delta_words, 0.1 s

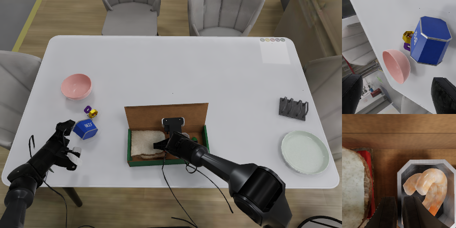R 20 841 341, -2 92 38, 100 0 7, 4. L -345 738 341, 14 52 84, -44 80 -42, 67. Camera 896, 1 87 49, 100 -1 0

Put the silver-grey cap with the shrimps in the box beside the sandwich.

R down 8 near 2 tipnear 1 open 13 L right 0 tipaway 0 open 1
